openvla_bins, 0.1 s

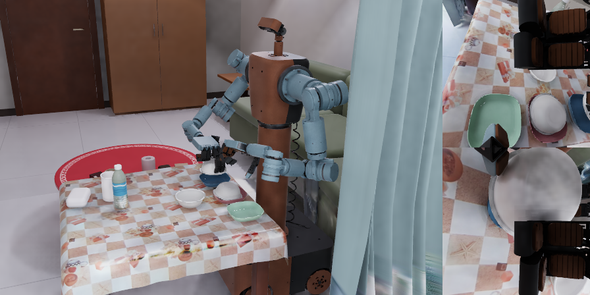R -35 85 2107, -1 90 44, -8 -44 90, 102, tips -70 -51 120, -103 -168 115, -78 -179 112, -14 -80 59, 5 -92 53. L 61 93 1769, -22 97 8, -77 -23 60, 132, tips -81 52 120, -112 199 97, -86 211 93, -12 82 61, 8 92 54. Camera 894, 0 -94 -34

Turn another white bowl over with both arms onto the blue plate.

130 135 130 126 128 128 100 128 128 128 128 128 128 128 128 128 128 128 128 128 128 128 128 128 128 128 128 128 231 128 128 128 128 128 128 128 128 128 128 128 128 128 128 128
